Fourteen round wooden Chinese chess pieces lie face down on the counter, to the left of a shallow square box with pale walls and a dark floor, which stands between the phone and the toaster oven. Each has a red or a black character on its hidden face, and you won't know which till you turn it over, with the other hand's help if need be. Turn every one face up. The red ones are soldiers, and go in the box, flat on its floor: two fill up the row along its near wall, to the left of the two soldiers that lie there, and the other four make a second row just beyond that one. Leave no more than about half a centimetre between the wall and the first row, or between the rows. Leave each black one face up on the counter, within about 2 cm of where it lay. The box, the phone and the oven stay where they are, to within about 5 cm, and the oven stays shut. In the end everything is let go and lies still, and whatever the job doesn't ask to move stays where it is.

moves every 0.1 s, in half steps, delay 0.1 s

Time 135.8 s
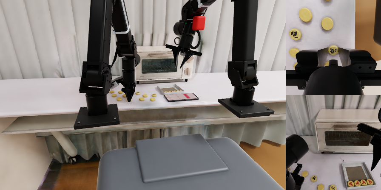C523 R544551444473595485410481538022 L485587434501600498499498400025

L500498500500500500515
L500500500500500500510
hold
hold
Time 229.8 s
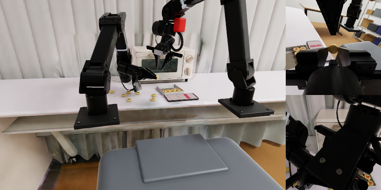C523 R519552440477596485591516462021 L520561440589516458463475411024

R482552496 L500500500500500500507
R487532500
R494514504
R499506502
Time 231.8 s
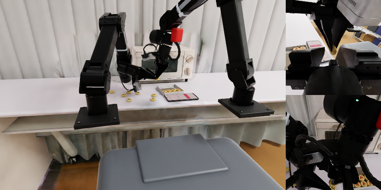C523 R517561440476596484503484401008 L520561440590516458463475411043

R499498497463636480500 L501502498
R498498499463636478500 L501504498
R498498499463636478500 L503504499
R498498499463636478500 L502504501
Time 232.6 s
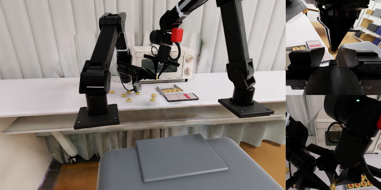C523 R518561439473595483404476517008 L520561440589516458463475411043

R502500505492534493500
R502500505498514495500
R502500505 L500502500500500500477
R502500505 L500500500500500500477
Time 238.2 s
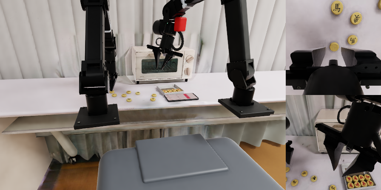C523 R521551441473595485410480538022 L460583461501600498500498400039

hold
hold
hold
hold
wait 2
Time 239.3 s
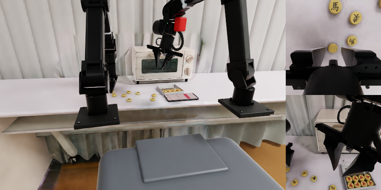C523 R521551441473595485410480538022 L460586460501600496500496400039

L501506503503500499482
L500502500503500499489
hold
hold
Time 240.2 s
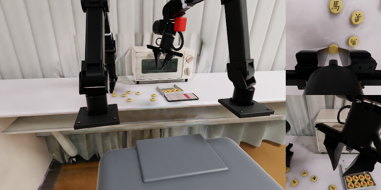C523 R521551441473595485410480538022 L460586460501600497499497400025

L545438487483516470490
L574446474470528453490
L610454455460534430490
L630458441452534416490
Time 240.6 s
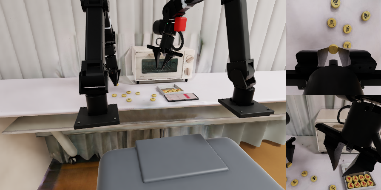C523 R521551441473595485410480538022 L469576459521597485487487402025

L644454438451526407490
L646448441454516406490
L642444444457500409490
L640442449462488413490
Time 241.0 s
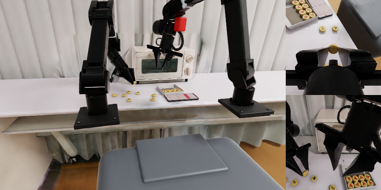C523 R521551441473595485410480538022 L495570449563563455461475411025

L624446458469480429490
L607452469474474443490
L568466484483480464490
L537478497489486479490
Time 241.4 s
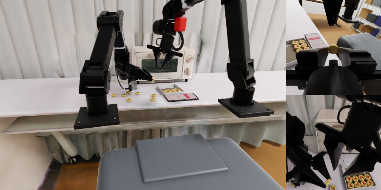C523 R521551441473595485410480538022 L517563440586523454460476412025

L515486501493492491490
L508488503495494496490
L504492501494496498490
L504492501
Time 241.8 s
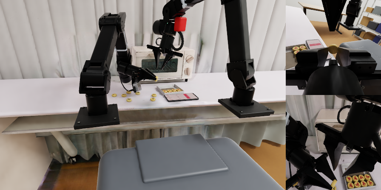C523 R521551441473595485410480538022 L520562440589517457462476411025

L503490503
L503490503
L502492501
L502496501
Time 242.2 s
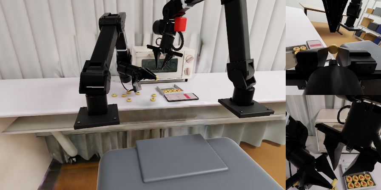C523 R521551441473595485410480538022 L520561440589516458462475411025

hold
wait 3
R496508499
R494516498
R488540493
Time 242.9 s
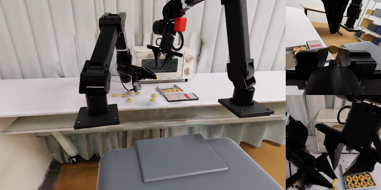C523 R521551441473595485410480538022 L520561440589516458463475411025

R480562491
R481556493 L500500500500500500507
R485536499
R492516504
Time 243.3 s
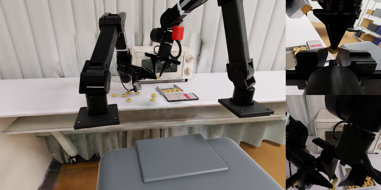C523 R519560439473595484409481538022 L520561440589516458463475411025

R497510501
R498506499499500497484
R500506500499500497484
R500506500499500497493
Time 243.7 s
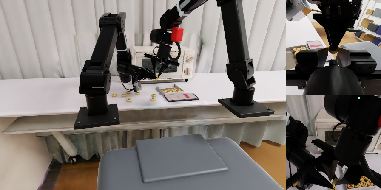C523 R518561439473595484410480538011 L520561440589516458463475411025

R498504499
hold
hold
R500502500502496501500 L500498500500500500519
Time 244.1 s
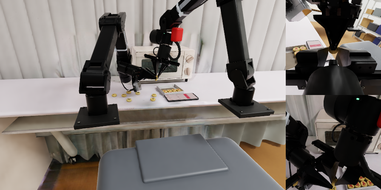C523 R518561439474595484409481538008 L520561440589516458462475411025

R500502500502492501500 L500498500500500500519
R500500500512456507500 L500500500500500500512
R502498501521420512500
R502498501530390517500
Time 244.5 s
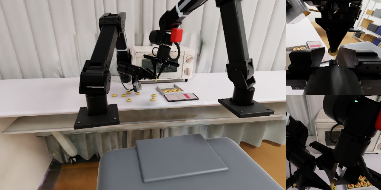C523 R518562439474595484405477522008 L520560440590516458463475411042

R504498501535374519500
R504496501537366520500
R502496501537364520500
R502496501537364522500
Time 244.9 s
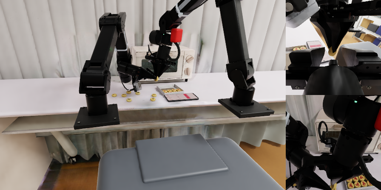C523 R517562440475595483421470447008 L520560440590516458463475411043

R500496500537364522500
R500496500537364522500 L501504498
R500496500537364522500 L501504498
R500496500535362521500 L501504498
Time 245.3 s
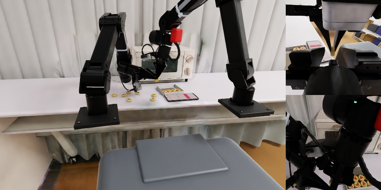C523 R517562440477596484492481402008 L520561440590516458463475411043

R498494499535362521500
R496494500534364523500
R496494499534368523500
R497494497525400518500
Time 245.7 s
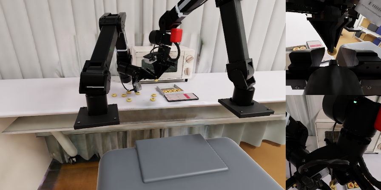C523 R517562440478596485570505428008 L520561440590516458463475411043

R497494497517432513500
R499494497508466507500
R500494496502486505500
R500494496 L500502500500500500478
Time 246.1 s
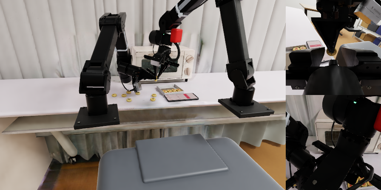C523 R516562439478596486591516461008 L520561440589516458463475411043

R500494496 L500502500500500500478
R500492496 L500500500500500500487
R502494501
R500494500
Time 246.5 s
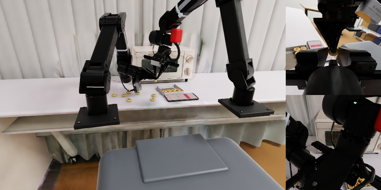C523 R516562439477596485591516462008 L521561441590516459463476410025

R500496500
R500496500500500500515 L499502497500502500506
R500496500500500500515
R504482501498500499509 L497500501502500501490
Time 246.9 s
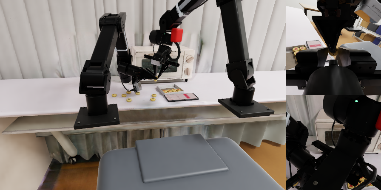C523 R516561439477596486591516462017 L520561440589516458462475411025

R508468501
R518452502 L479508511507506509490
R525444503 L458514516512512519490
R548458503 L420526526520518539490
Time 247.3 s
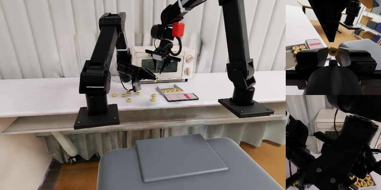C523 R518554441476596487591517462022 L518562441587520456460476411025

R568478500 L392536533526522557490
R602492501496498499538 L374544541532516574490
R623494503496496499538 L367550543533508583490
R627494502496496500524 L366552546538496589490
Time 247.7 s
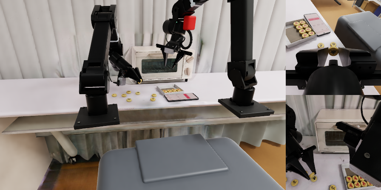C523 R534549443477596487590516461045 L498568447568557453460476412025

R621496502497494501505 L366552551543486591490
R586498498497494501500 L369550556546472589490
R555498495496494500500 L368548562549464586490
R524498492496496500500 L394548555543466567490
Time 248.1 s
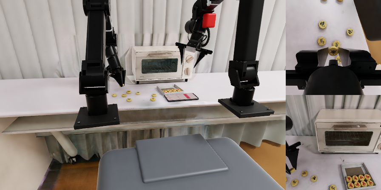C523 R555548445477596487591517461059 L474577454528593476480481404025

R508500490 L420546549536472552490
R499500491 L455540535524482528507
R499502491 L475534527516490514500
R499502491 L490520522511496506500
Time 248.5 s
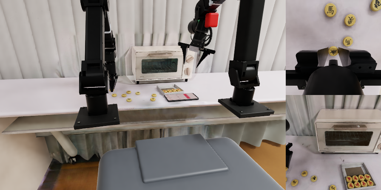C523 R557548445477596487591517462059 L461585459503600494498494400025

R498500493 L493510514507498505500
R498500495 L493502514507500505500
R498500495 L493502512505500504500
L493500512505500504500
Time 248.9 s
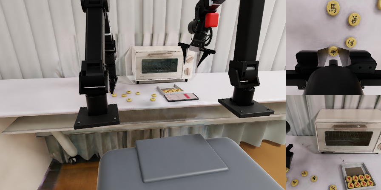C523 R557548444477596486591516462059 L460587459503600495499495400025

L493500512
L495500509
L498500506
hold
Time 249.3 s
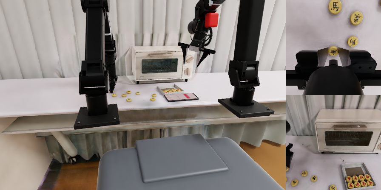C523 R557548444477596485591516462059 L460587460501600497499497400025

hold
hold
L500500500500500500515
L500500500500500500515
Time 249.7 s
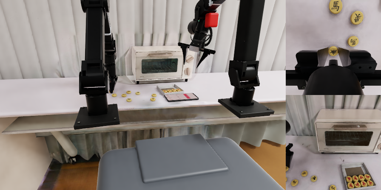C523 R557548444477596485591516462059 L460587460501600497499497400027

L500500500500500500510
hold
hold
hold
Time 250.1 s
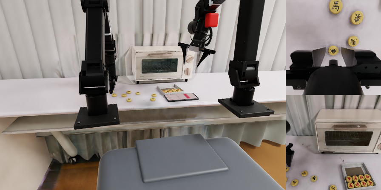C523 R557548444477596485591516462059 L460587460501600497499497400039

hold
L500492500
L500484500
L499460497
L498438493
L495426473500504500500
L493426449498508499500
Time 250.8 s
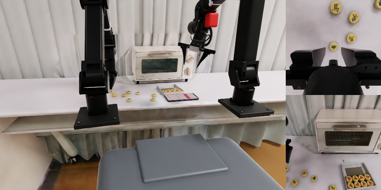C523 R557548444477596485591516462059 L459579460501600499499499400039

L488420417496514499521
L484414398498518499521
L484412392498518499512
L488414393498518499500
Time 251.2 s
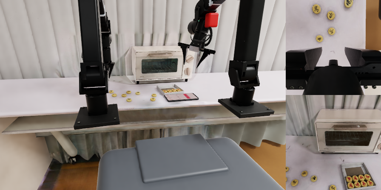C523 R557548444477596485591516462059 L457563445500600499492499400058

L491434416496516499500
L493452438496514499500
L498476465498508499500
L502488484
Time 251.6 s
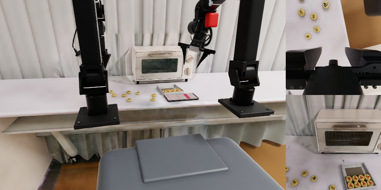C523 R557548444477596485591516462059 L455551431500600498484498401059

L502496494
L501496496
L501496496
L501496498
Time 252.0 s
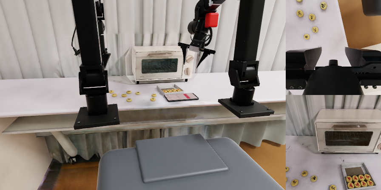C523 R557548444477596485591516462059 L455551430500600497483497402059

hold
hold
hold
hold
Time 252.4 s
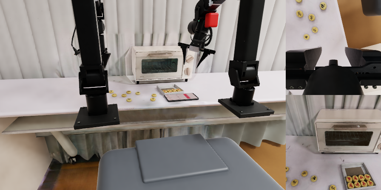C523 R557548444477596485591516462059 L455550429500600497482497402059

hold
hold
hold
hold
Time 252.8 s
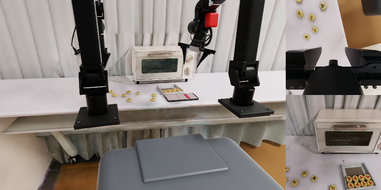C523 R557548444477596485591516462059 L455550430500600497482497402059

hold
hold
hold
hold
